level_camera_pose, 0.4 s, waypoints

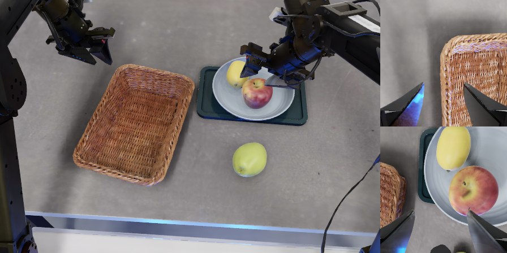R 141 586 501, -42 87 27, 90 44 -3, 58. L -203 602 567, 36 93 2, 90 -35 -28, 43. Camera 720, 0 84 54, 100 0 0
R535647375458587527590544497058 L449651392536593502590465472043

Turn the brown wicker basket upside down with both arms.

R505651375471593520590534473042 L449651391535594500590466474042
